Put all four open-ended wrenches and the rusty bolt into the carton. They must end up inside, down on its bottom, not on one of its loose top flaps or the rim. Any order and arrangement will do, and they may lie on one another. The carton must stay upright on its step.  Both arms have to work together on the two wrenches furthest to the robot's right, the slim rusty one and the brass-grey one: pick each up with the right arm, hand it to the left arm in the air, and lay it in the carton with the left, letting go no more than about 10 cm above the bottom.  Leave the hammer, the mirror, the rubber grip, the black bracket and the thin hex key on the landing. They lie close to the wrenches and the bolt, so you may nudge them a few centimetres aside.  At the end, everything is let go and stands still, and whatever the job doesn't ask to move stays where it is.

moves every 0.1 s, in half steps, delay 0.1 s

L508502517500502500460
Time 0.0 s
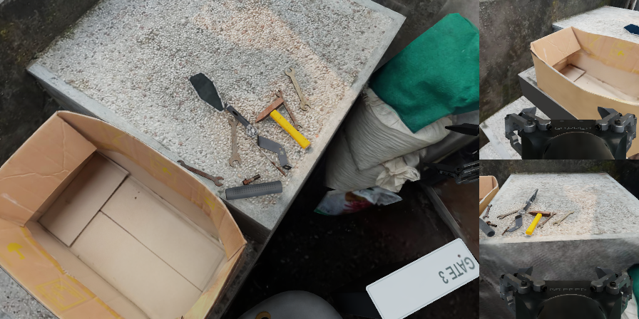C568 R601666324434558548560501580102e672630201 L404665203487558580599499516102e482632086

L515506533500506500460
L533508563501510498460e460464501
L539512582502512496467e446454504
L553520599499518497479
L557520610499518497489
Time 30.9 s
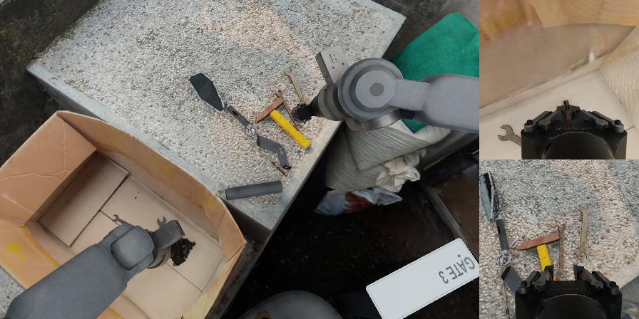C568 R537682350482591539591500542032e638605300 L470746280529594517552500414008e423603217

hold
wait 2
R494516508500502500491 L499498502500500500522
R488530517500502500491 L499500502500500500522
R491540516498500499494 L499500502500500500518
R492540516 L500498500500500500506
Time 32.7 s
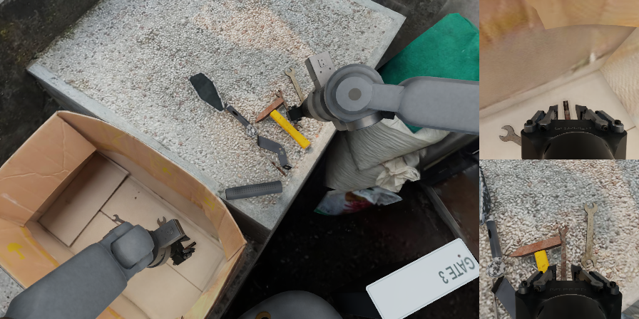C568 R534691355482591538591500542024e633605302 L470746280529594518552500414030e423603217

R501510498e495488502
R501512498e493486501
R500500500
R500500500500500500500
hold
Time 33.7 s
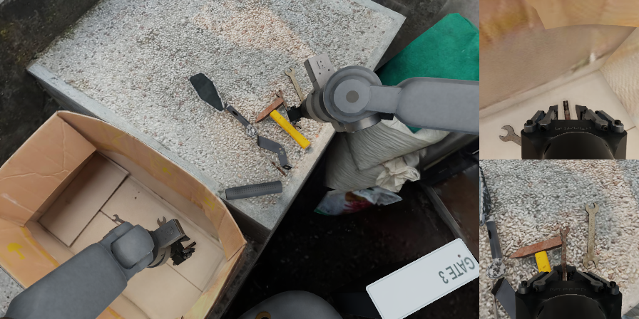C568 R533692355481590539591501542007e633603302 L470746280529594518552500414030e423603217

R501502498500500500493
R501502498500500500493
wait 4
R502494501 L501482503
R504486502498498499493 L503462503
R505464504500496500493 L507428510503504499500
R504444511502496501493 L510406511501506498500
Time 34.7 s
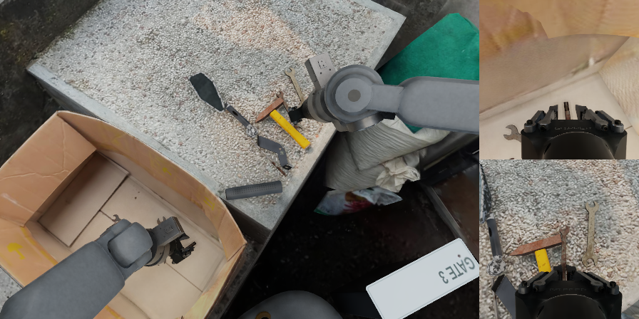C568 R534691354481591538590501543007e633602302 L470740281529594517551500414030e423599215

R497424505502482501493 L510382516500506500500
R491414500504470502493e519452478 L512370517502506501500
R472424485505454504493e489356462 L511364518503508499500e500436456
R460444466504440502493 L513366515501508498500e502442457
R463460452503432497493e437326449 L512366521503506499500
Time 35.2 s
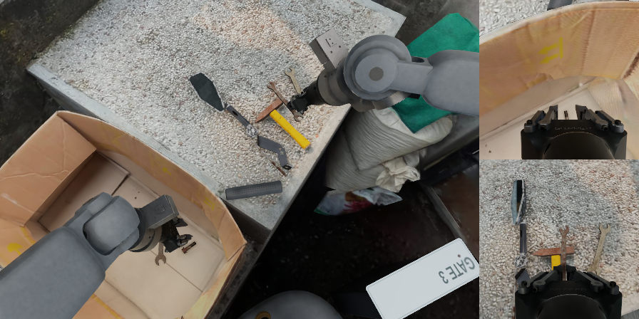C568 R530676352471590533579503561007e636590298 L472712284531594516547499411030e423583207

R461466447506430496493e446386464 L513366524503508499500
R452474443505430498493e457440484 L515370533503508499500
R443480441502436501493 L517372550502508501500
R440482444502438501493 L527386572502510501500
R435482439501436503493e434468505 L531396591504510500500
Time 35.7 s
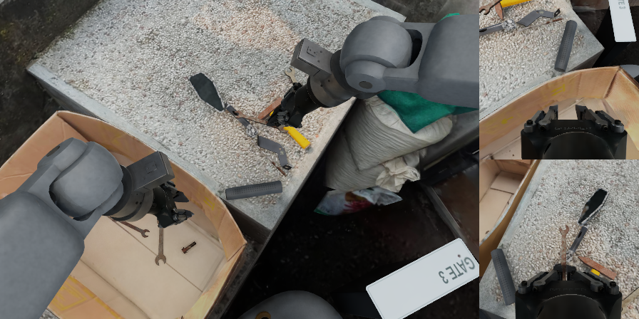C568 R515670335456589509522501598007e622566292 L478675292533593513539499408030e430568204

R442484449501444503493e428460500 L532426594503510499500
R458490463503454499493 L528448592503508499500
R466490473502466501493 L522472576503506499500
R469490477502474501493 L517482563
R478492486502482501493e468488498 L513492543503502499500
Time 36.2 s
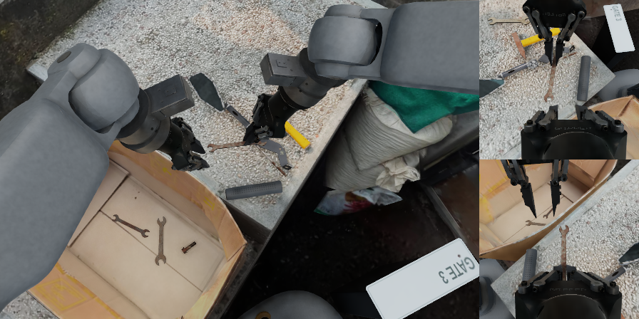C568 R503667322455588489478501597007e609561294 L486660311535593511531500405030e442565218

R484494491502488501493e475488497 L509496528
R496496500 L501498516
R497496503 L501500507
R498496504
R498496504
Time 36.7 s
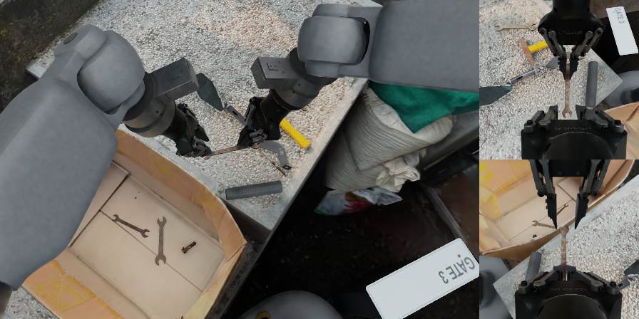C568 R500666320456588486471501596007e605560294 L487659316536593512530500405030e444566222

R498496504
R498496504
R498496504
R499496502
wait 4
L510524502
L520548505
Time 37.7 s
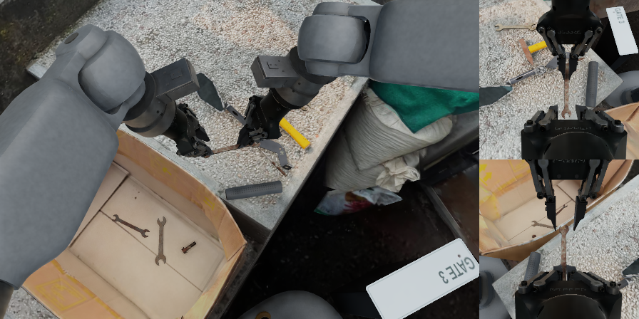C568 R500666320455588486470500596007e605559294 L488660317536593512530501405030e444567223

L522548499
L516532499
L507514499500502500470e493516506
L503504497498502499470e492512503
L501498498498500499481
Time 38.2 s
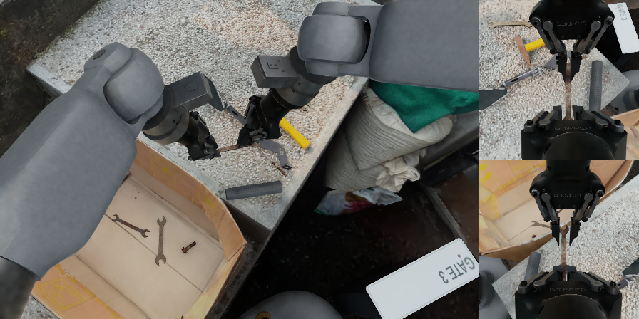C568 R500666320455588486470500596007e605559294 L491668317536593511529500404013e444571226

L497498501500498500493
L497498501500498500493
L500498500500500500493
L497498501
L497498501
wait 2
R500502500500500500539
R500502500500500500539
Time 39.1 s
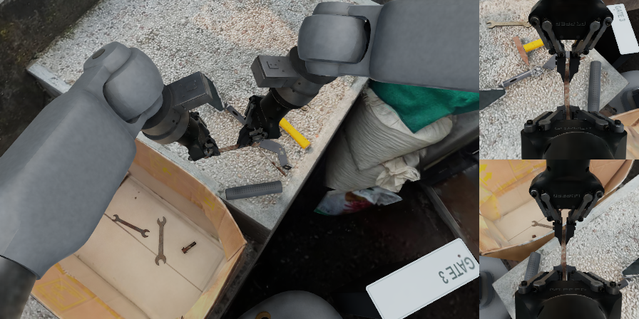C568 R500666320455588486470500596007e605559294 L491668317536593511529500404008e444571226

R500500500500500500531
R500500500498500499512
hold
hold
hold
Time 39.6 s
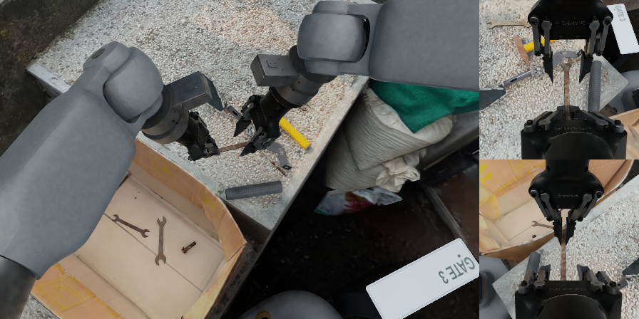C568 R500666321456588486470501596045e605559293 L491668317536593511529500404008e444571225

hold
R508488502500500500494 L486502487500498500493
R515474505500502500494 L470502473499496502493
R529474522502518501500 L446506451498492504493
R541482534502532501500 L433510436499492502493
R550496540501542498500 L414514419499490502493
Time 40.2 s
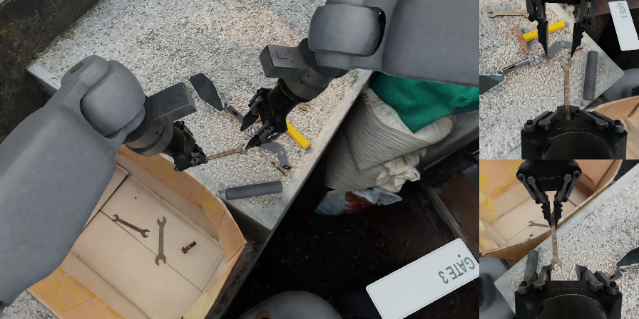C568 R504662324455589490479501598040e609558291 L483668311534593512533500406008e438570218

R551506543501548498500e531480470 L410518408498488504493
R552512544499550497500e521474468 L410534408497488503493
R560514547500550496500 L414550410497488503493
R557514548501550498500 L424578421497488503493
R558516546501550498500e503476475 L437596431497490501493
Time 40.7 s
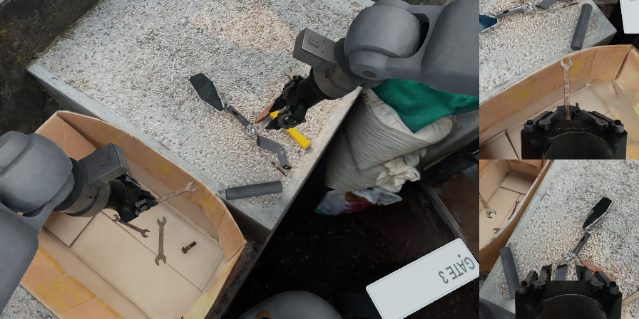C568 R518664337456589511525500597040e617555285 L458676290530594516544501410008e425571197

R558518546499550497500e482466472 L458620448497494501493
R562518553500552496500 L471630462497494501493
R564522556499552497500 L489636475496496500493e476572520
R564522553499550497500e471482491 L491640485497496501493e478580529
R558530555499550497500e457484498 L494638493498494499493
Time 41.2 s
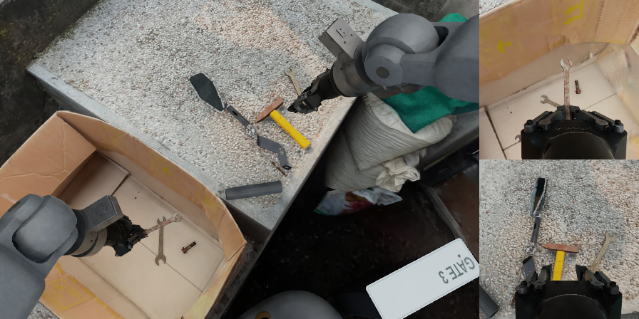C568 R531668349466590527564501577040e617551282 L448704281527595516549500413008e418582194

R556534561502550496500 L494636493
R538544551500544496500 L494620495500496500493
R519544540499538497500 L492604494
R505538528501528498500e493534539 L493580497499498502493
R501532522501520498500e513542539 L495564497
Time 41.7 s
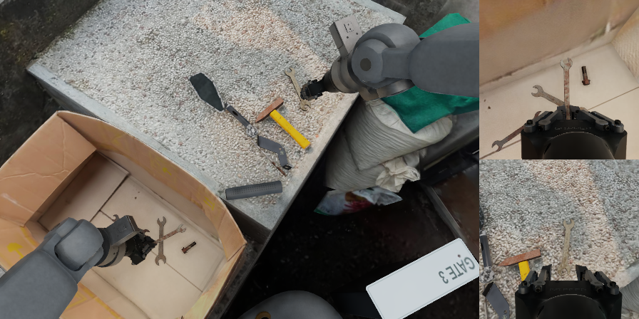C568 R543679362483591538591500541040e606551286 L447738279527595517552500415008e416601203

R492522512498514504500 L496542500
R493514510499508502500 L498528499
R497506507e517522515 L499514502
Re522518510 L502506501
hold
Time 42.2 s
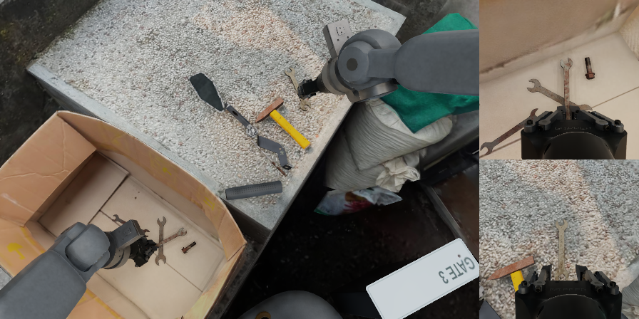C568 R543683365487591540595499532040e608558291 L446746279526595516553500415008e417606206

hold
hold
hold
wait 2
R497518507500502500491 L501500498500498500523
R493534515500502500491 L501500498500498500523
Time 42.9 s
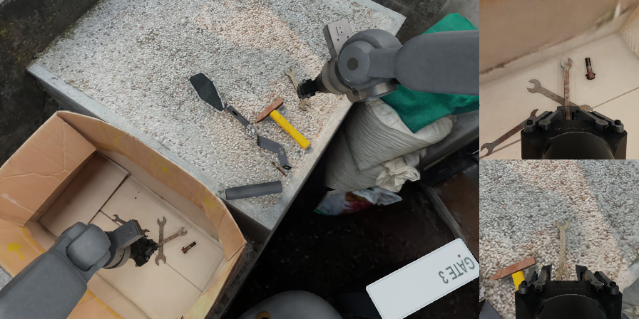C568 R542683365487591539595500532040e609559292 L446746279526595516553500415008e417606207

R493542515500502500493e517552534 L501500498498500499519
R492538516e528560535 L500500500498500499506
R491530509
R494516508
R497506505502500501470e516522509
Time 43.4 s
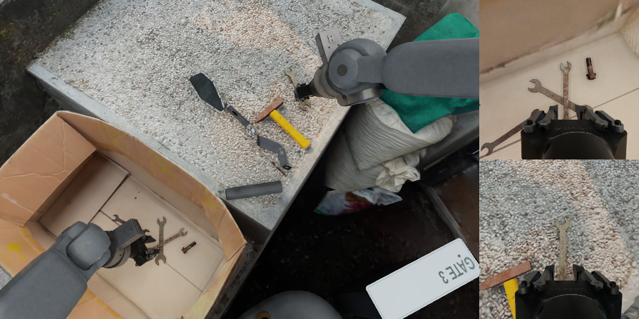C568 R541692369487591539595500531031e611569299 L446746279526595516553500415030e417606207

R499502502502500501470e517518506
R497502497499500502481
R497502497498500499490
R497502497498500499490
R497502497500500500490
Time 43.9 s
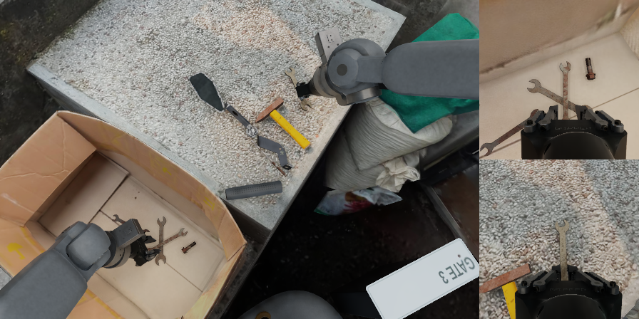C568 R541692370487591540595500530011e613571300 L446746279526595516553500415030e417606207

R499502497
hold
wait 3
R499494497 L502480501
R499486497 L505462503502502501500
R500466500e531510494 L508428506503504499500
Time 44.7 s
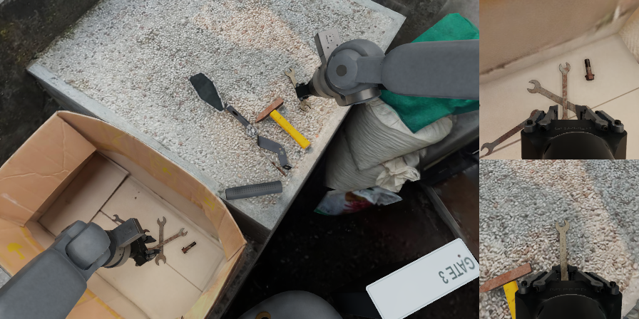C568 R541692369487591540595500531011e613571299 L446744279526595516553500415030e417604206

R500448504e541510492 L514408504501506498500
R490430502500486504490 L515386511503506499500
R489418499501472503490 L520374509501508498500
R476424485503458503490 L521366512501508498500
R459438464505446504490 L518366513503506499500e502450457
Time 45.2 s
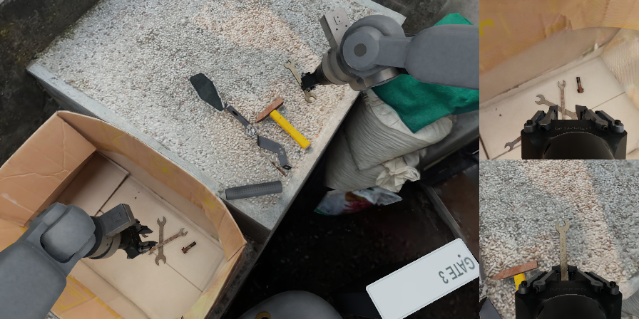C568 R539678367482591537589499545011e621570296 L450717281528595515548499412030e417590199

R448462441503440503490 L521368512503506497500e503456460
R438474430500440504490e497474483 L524370515503508497500
R436482424500440504490e480466486 L533374528503510499500
R440482429504440502490 L542378539503510499500
R439486426502442501490 L552390555503508499500
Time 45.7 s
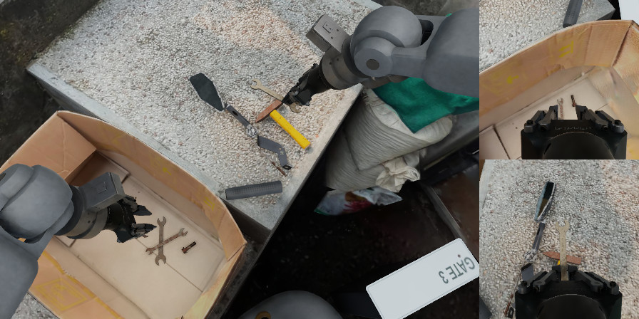C568 R525671350462590522551501586011e624566292 L457683285532594513541499409030e421577195

R433484425501440503490 L557402568503508499500
R434486423501440503490e444464498 L570424578503510499500
R435484426501440503490e429456496 L574436589503508497500
R448486441502448501490 L571460581503508499500
R455488455501458503490 L558474575503506499500
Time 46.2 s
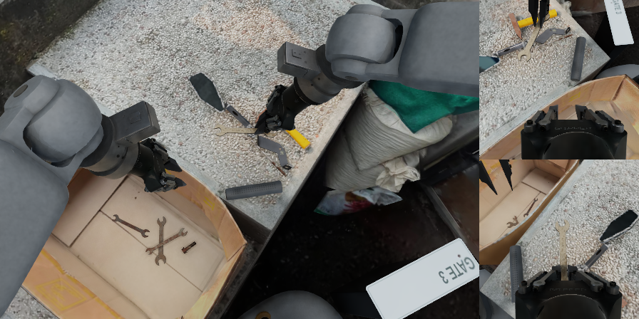C568 R508668329454589498497501600011e614561292 L476663303535593512533500406030e432569209

R462492463501466503490 L547484557
R468492470502474501490e460488501 L534488546501502498500
R478494481500482500490e468488498 L521494532
R487496490500488500490 L512496521
R495498502 L504496511
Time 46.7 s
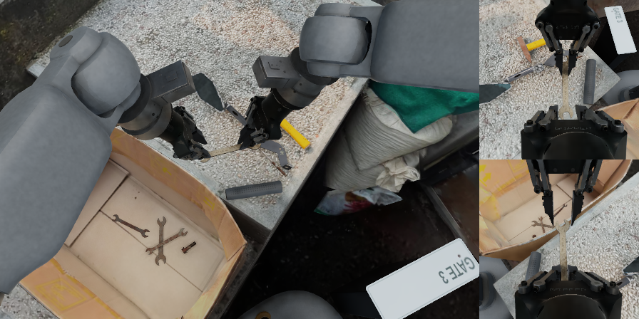C568 R501666320456588486471501596011e605559293 L486659315536593511530499405030e440570222

R497496503 L501498503
R497496503
R497496503
R497496503
R497496503
R497496501
R497496501
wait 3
L510526502
L522550501
L521550497
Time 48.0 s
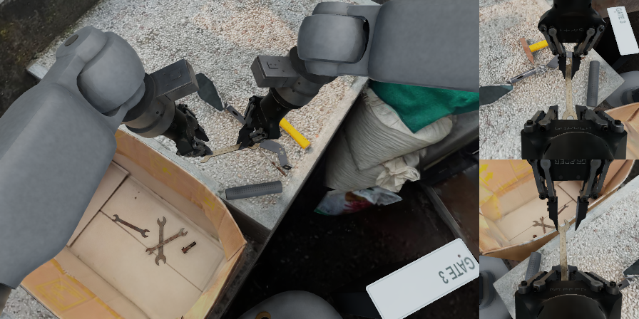C568 R500666320456588485470501595011e604559293 L487660317536593512531500405030e441571223

L516532499
L508514502500502500470
L504506500500502500470
L503502499500502500481
L502502501502500501489
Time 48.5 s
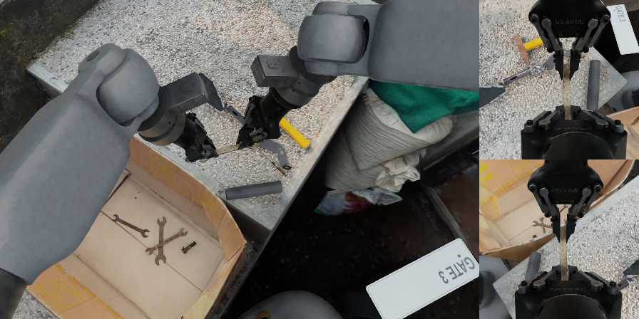C568 R500666320455588485470501595011e604559293 L490668316536593511530500405012e441574225

L502502501500500500489
L501500498499502502489
hold
hold
hold
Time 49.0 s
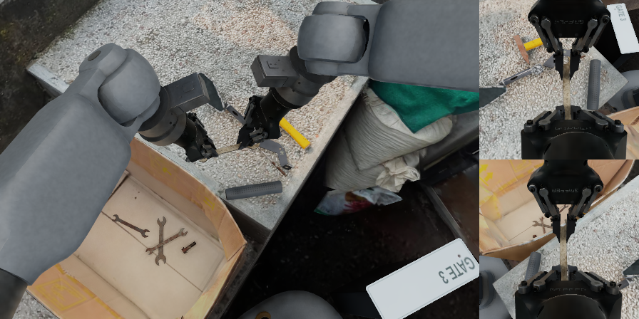C568 R500666320456588485470501595011e604559293 L490668317536593511530500405011e441574225

hold
R500500500500500500535
R500500500500500500535
R500500500500500500528
R502502501500500500510
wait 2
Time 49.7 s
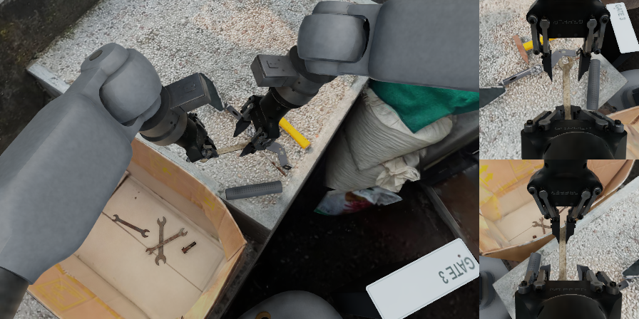C568 R500666320455588485470501595045e604559293 L490668316535593511529500404011e440573224

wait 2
R504496502 L489502486
R508490502 L477502469
R515480505 L455504444498498504490
R521474507 L445504424498500508490
R529474513500504500500 L432508403498500510490
R538476518 L428512392497500507490
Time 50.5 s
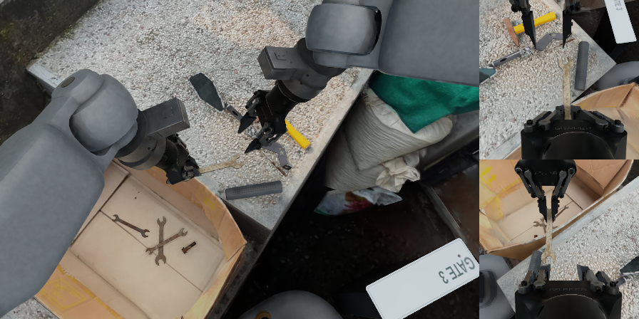C568 R503661321455588485470501595045e607557291 L480669304532594510530500404011e434571213

R544484518499506502500 L427528390497500507490
R543490517499508502500 L430542393496502509490
R545496516499508502500 L441568403497502507490
R545496516499506502500 L447586414497500507490
R547496517499506502500 L463608428496500505490
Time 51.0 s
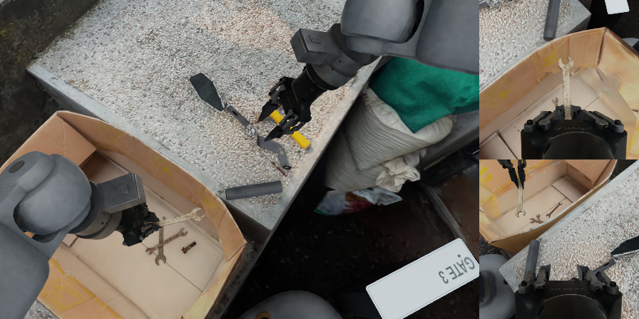C568 R512658326453587488475500597045e616558288 L462677281525596509530501404011e424570193

R544496518499506502500 L477620445497500503490
R543496517499506502500 L488632459
R543496517499508502500 L493634472497500503490
R539496516499506502500 L495634478
R535496514499504502500 L495634482499500502490
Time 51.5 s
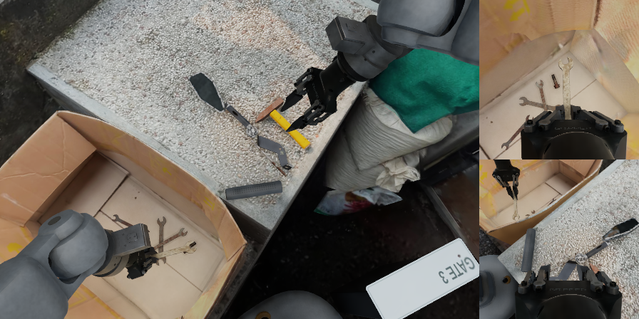C568 R525656331450586490481500598045e626560285 L455712268521598506530500404011e418583194

R526496510 L491618485
R520498509499504502500 L491600485498500504490
R513498506 L492576494
R511500505 L494562493e496548514
R505500503 L494540499e496536505
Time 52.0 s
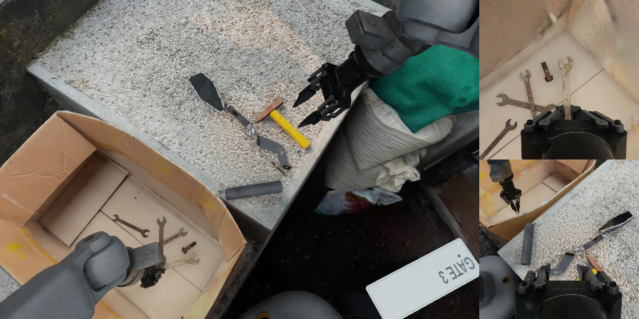C568 R530656333449586491483501599045e631561283 L454737264519598506529500404011e417596203

L497524503
L496510505
L498504504
L498500504
L498500504
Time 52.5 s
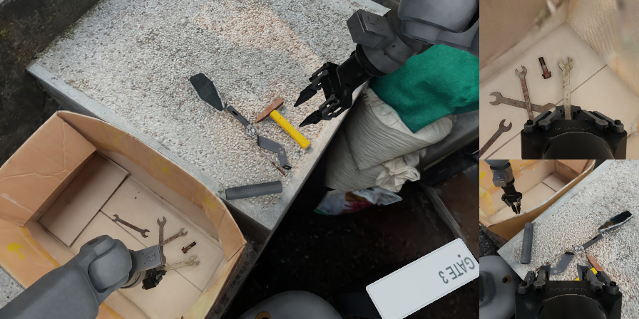C568 R530656333449586491483501599045e631561283 L453743263519598506529500404011e416601203

L498500504
L498500504
L498500504
hold
L501498503500500500521
L501498503500500500521
L500500500499500502518
L500500500499500502506
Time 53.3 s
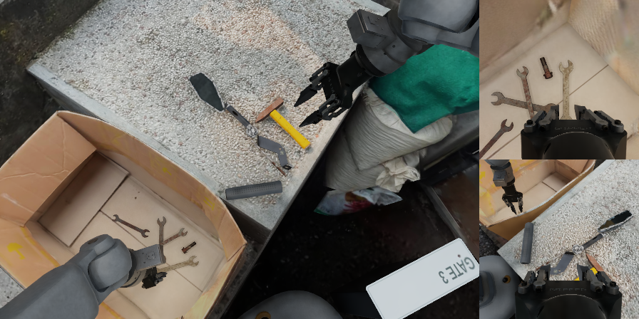C568 R530656333449586491483501599045e631561283 L453743264518598506529500404029e416601203

hold
hold
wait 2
L501482498
L501462498
L499434497
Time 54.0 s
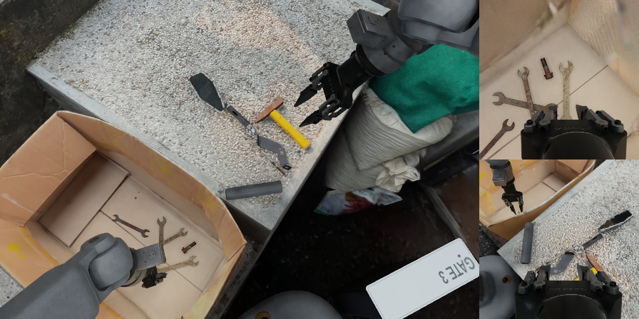C568 R530656333449586491483501599045e631561283 L453741264518598506529500404032e416599203

L501414498
L501394498
L502382496
L503374499
L502374501
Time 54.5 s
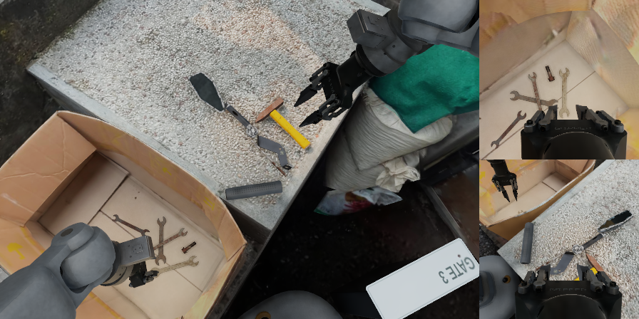C568 R530656333449586491483501599045e631561283 L453715264518598505529500404032e417586193

L502376501e507454446
L500376500e508458449
L501376503
L501374503
L498390504
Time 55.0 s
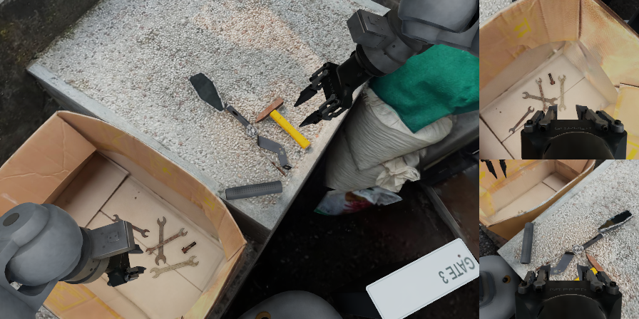C568 R530656333449586491483501599045e631561283 L453686263518598505529499404032e419574181

L496406505
L495434502
L496452505
L497478501e514478498
L499492502e511482501
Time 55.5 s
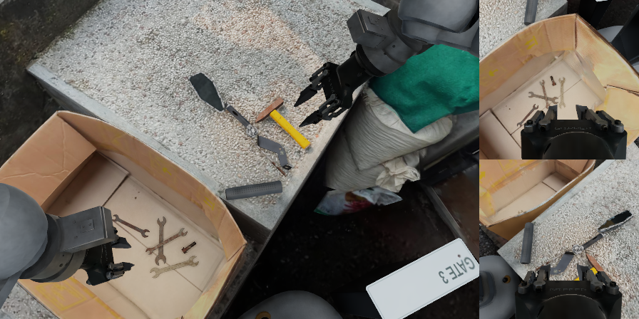C568 R530656333449586491483501599045e631561283 L453664264518598506529500404032e423566175

L495502497
hold
hold
hold
hold
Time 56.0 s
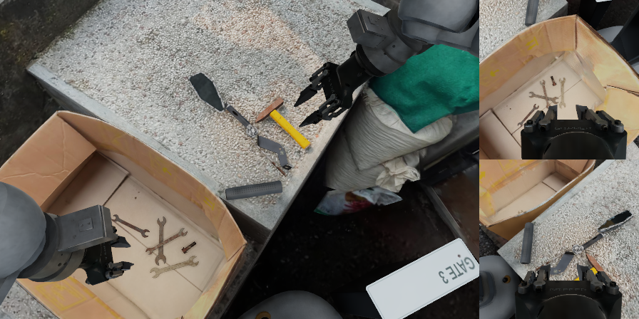C568 R530656333449586491483501599045e631561283 L453664264518598506529500404032e424564175

hold
hold
hold
hold
hold
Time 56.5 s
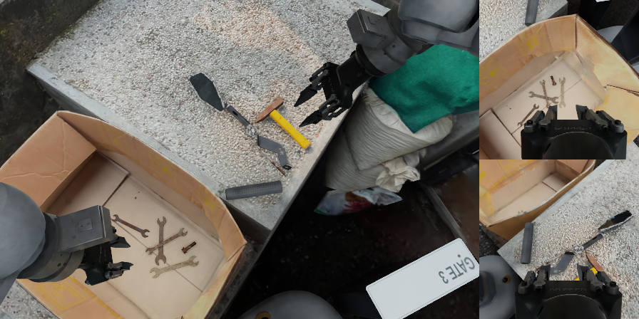C568 R530656333449586491483501599045e631561283 L453664264518598506529500404032e424564175

hold
hold
hold
hold
hold
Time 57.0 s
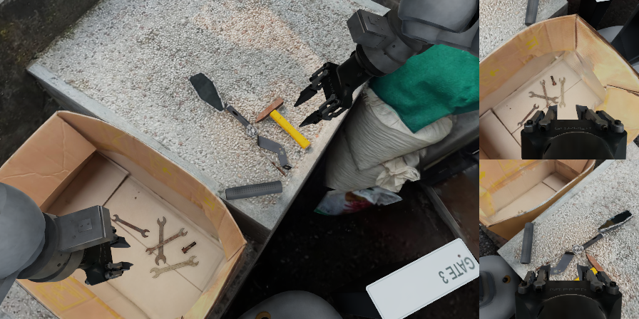C568 R530656333449586491483501599045e631561283 L453664264518598506529500404032e424564175

done
